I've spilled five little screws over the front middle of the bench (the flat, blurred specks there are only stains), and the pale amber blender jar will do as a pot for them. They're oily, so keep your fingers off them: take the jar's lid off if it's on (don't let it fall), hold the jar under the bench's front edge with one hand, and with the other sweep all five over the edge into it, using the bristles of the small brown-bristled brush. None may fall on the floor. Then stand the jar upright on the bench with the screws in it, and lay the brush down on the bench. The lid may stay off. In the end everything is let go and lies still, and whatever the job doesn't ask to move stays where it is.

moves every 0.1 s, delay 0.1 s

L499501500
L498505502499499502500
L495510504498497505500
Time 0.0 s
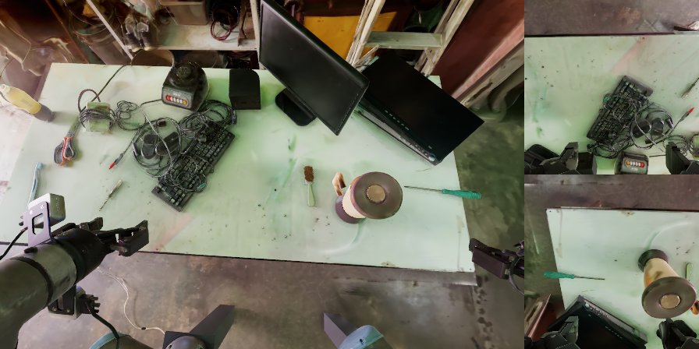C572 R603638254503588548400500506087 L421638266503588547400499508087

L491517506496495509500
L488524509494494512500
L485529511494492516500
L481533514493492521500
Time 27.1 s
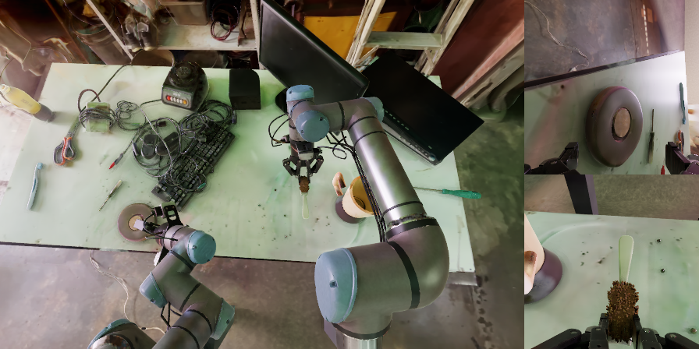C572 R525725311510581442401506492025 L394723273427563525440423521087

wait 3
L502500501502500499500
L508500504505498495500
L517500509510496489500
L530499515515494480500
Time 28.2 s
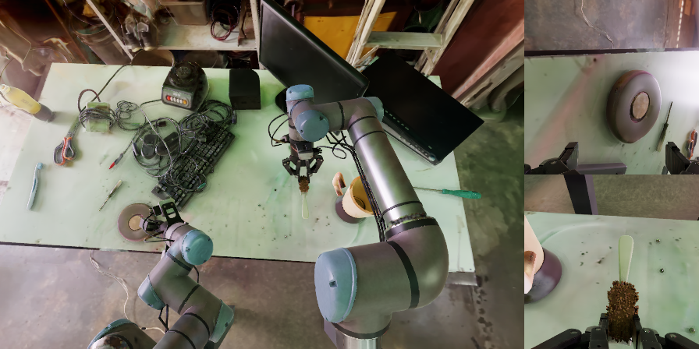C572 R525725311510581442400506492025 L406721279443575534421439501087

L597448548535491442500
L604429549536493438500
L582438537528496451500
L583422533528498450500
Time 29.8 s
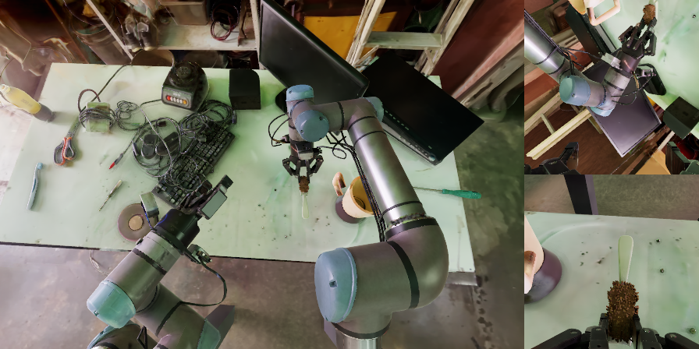C572 R525725311510581442400506492025 L469642291553524581440578516087

L512443474511509483500
L507461482508506489500
L504477489505503493500
L502488494503502497500
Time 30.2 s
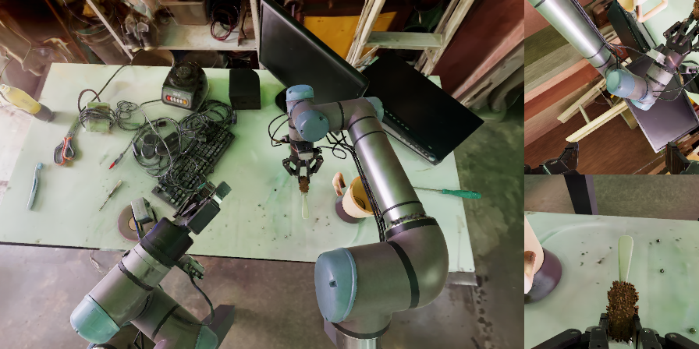C572 R525725311510581442400506492025 L472629285561510579452583527087

L501494497
L501497498
hold
hold
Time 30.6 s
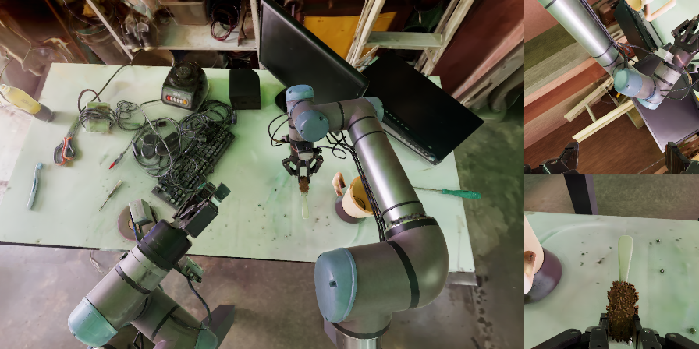C572 R525725311510581442400506492025 L472627284562508578453584528087

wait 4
R500499497499501500490
R499496489496502501490
R497492478492505501490
R495486463486509502490
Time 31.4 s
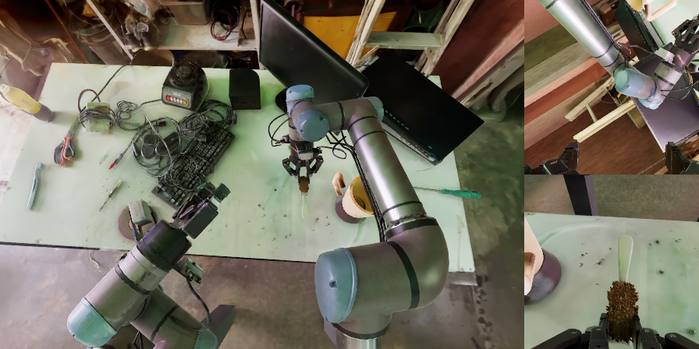C572 R524725310509580441400506493025 L472627284562508578453584529087

R492478449480513503490
R489469437474517503490
R485457428469521503490
R481445423464524502490
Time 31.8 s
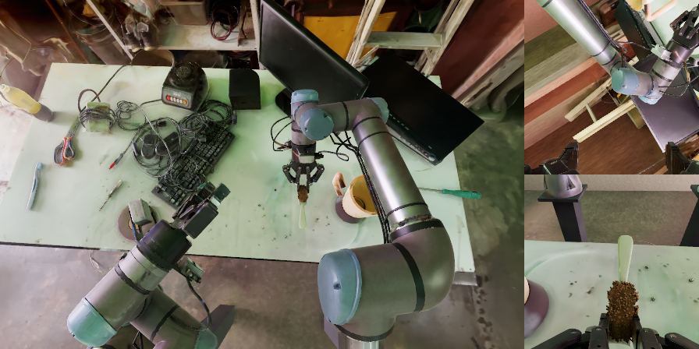C572 R522719297499569427400503503025 L472627284562508578453584529087

R477433421460528501490
R473421424456530500490
R470411430453533498490
R467403441451534496490
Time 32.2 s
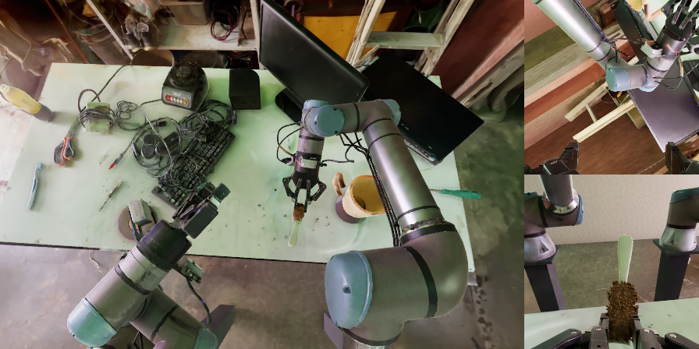C572 R516703278480541411403506525025 L472627284562508578453584529087

R465397453449535494490
R464395467448535492490
R464397482448534490490
R466402495448533488490
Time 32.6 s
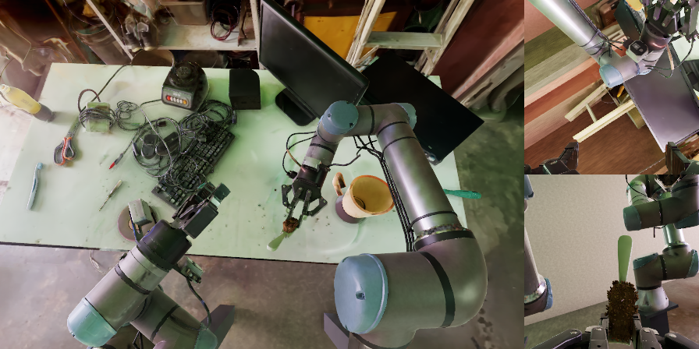C572 R508678266454504411415526545025 L472627284562508578453584528087

R468409507449531487490
R472419517451528486490
R476430523454525486490
R480442527457522486490
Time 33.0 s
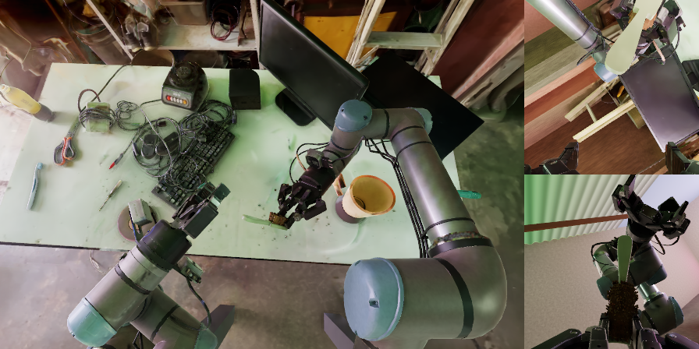C572 R500656268432476430431554548025 L472627284562508578453584528087

R484453527462519487490
R488463526467516488490
R491473522474512490490
R494482517481509493490
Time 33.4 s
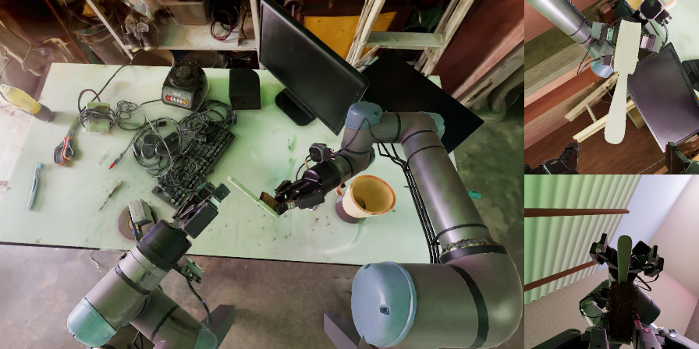C572 R496645274420465451445574538025 L472627284562508578453584529087

R496490511488505496490
R498495506493503498490
R499498503496502499490
hold
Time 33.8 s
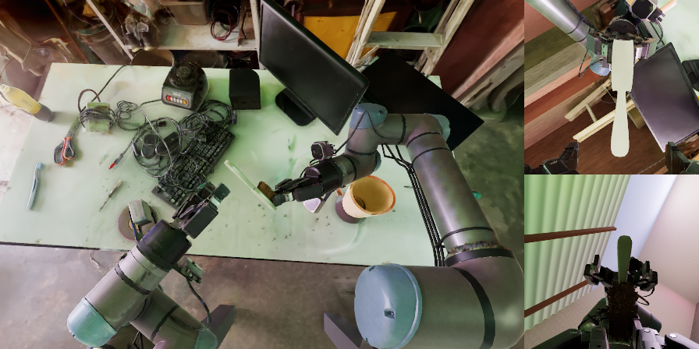C572 R495642277417464458449579533025 L472627284562508578453584529087

hold
hold
hold
hold
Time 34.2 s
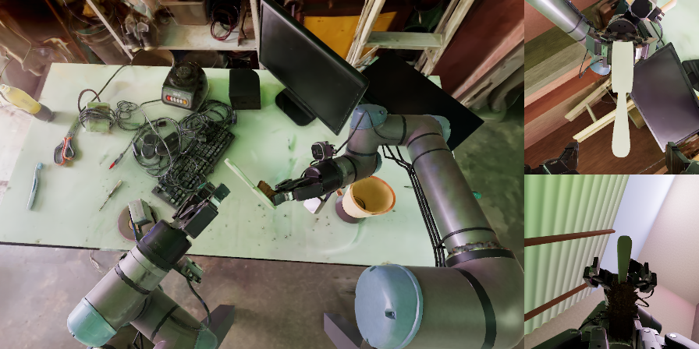C572 R495642277416463459449580532025 L472627284562508578453584529087

hold
hold
L503501505500500500460
L506501510500500500460
L509501515500500500460
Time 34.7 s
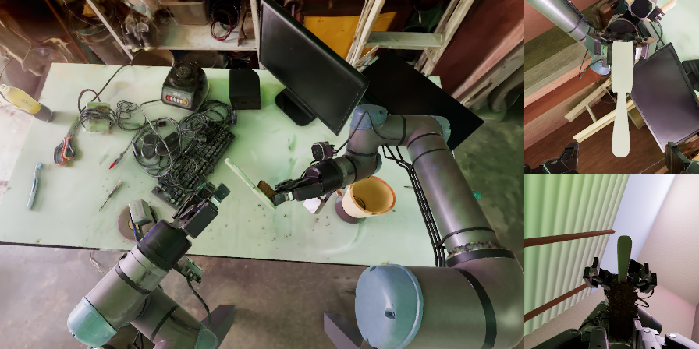C572 R495642277416463459449580532025 L473628285562508578453584528087

L510500518
L511500519501500500468
L511500520501499500483
L510500518
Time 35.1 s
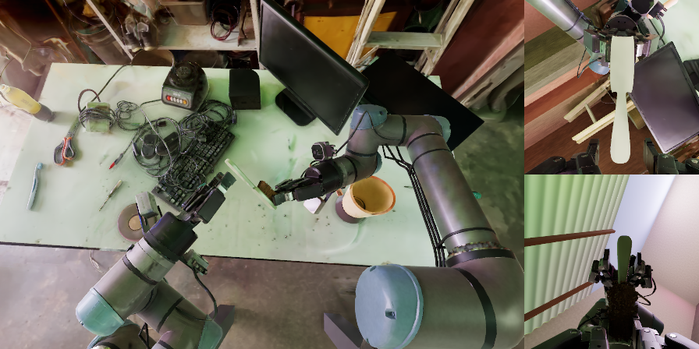C572 R495642277417463459449580532025 L475628289562508578453584529047

L508499515
L507499512
L506499509
L504499507500500500460
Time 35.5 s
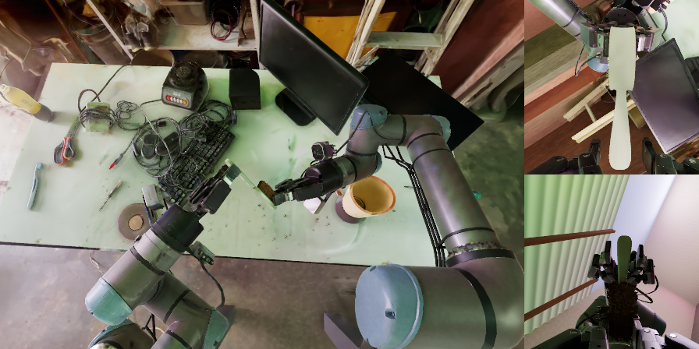C572 R496642277417463459449580533025 L477628292561508579453583529045

L503499505500500500460
L502499503500500500460
L501499502
L501499501501500500464
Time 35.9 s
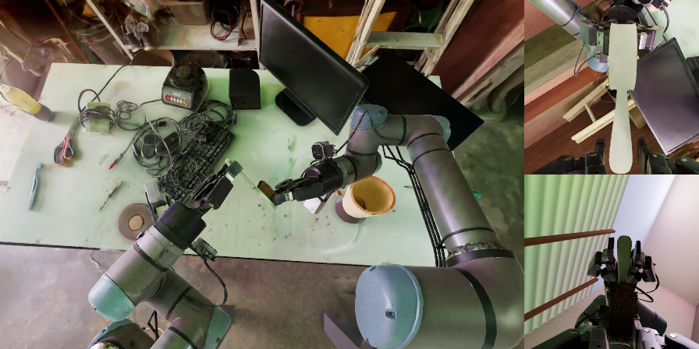C572 R495642277417464459449580533025 L478628293561508579453583529022

L500499501501500500478
L500499501501500500478
L500500501500500500478
R500499500500500500525 L500499500
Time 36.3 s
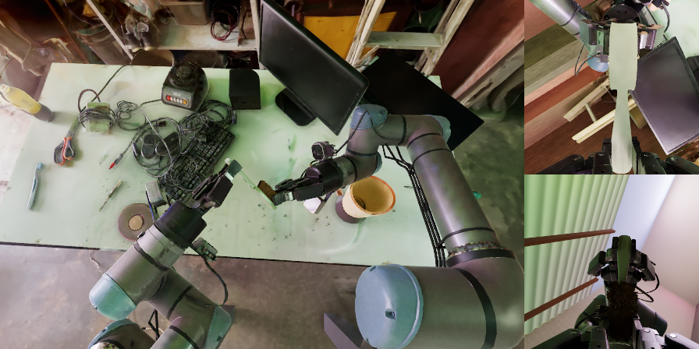C572 R495642277416463459449580532025 L478628293561507579453583529022

R500498500500500500525 L500498500
R505500503500500500525 L496498495
R510502505500500500525 L492497491
R515505506502499501524 L489497486
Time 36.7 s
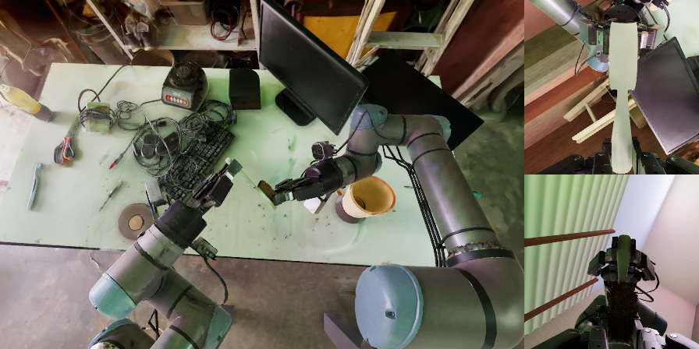C572 R496642277417463459449580532042 L478627293561507579453583529022

R518508508505499502508 L486499483
R520510506510498504500 L486501482
R520511505516497506500 L486502482499499500490
R521512503521496508500 L488506486496497500490
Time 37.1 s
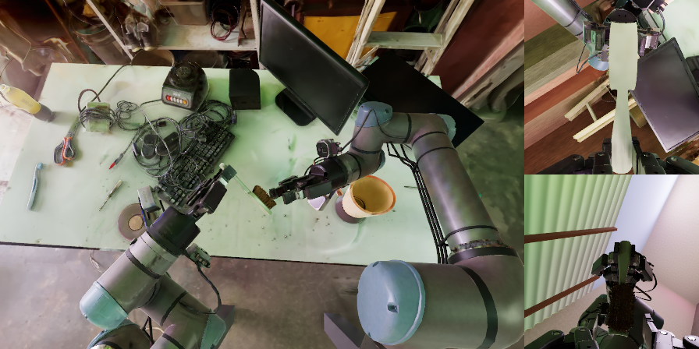C572 R500643278418464456447577536050 L475627289561507579453583529022

R521512501526495510500 L491510490494496500490
R521513500528494512500 L494515495491493500490
R521513499530494512500 L497519499488491499490
R520513499531494513500 L498522502486490499490
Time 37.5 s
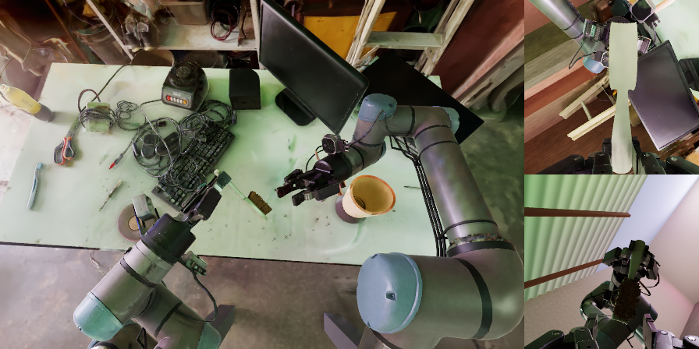C572 R505646278423468445439563548050 L473629287558511581452585523022

R520513499531494513500 L499524503485489499490
R520513499531494513500 L500525504485489499490
R520513499531494513500 L500526504485489499490
R520514499532494513500 L500526505485488499490
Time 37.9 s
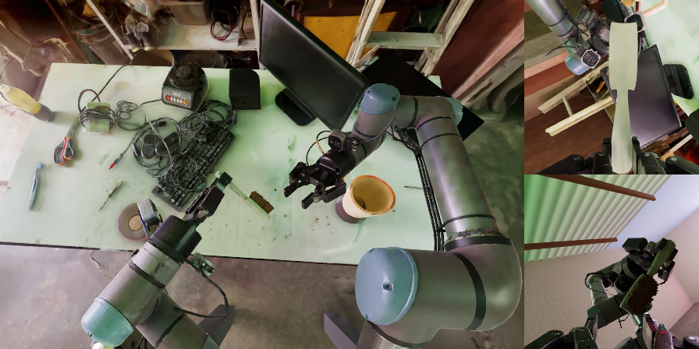C572 R510648278429476434431542559050 L473634289550521584451587507022

R520514500532494513500 L500526505485488499490
R521514500532494513500 L500526505484488499490
R521514500532494513500 L500525505484488499490
R521513500531493512500 L500524505485488499490
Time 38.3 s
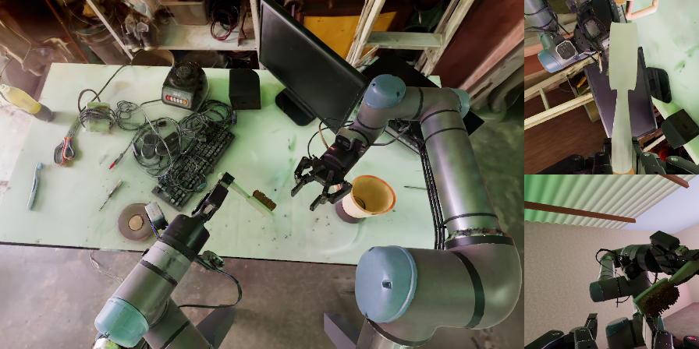C572 R514652277435488425424518563050 L473641290542532585452587491022

R521513500531493512500 L500524505485488499490
R521511499531492512500 L500524505485488499490
R521512499531491512500 L501524505485488498490
R521512499531490512500 L501524505485488498490
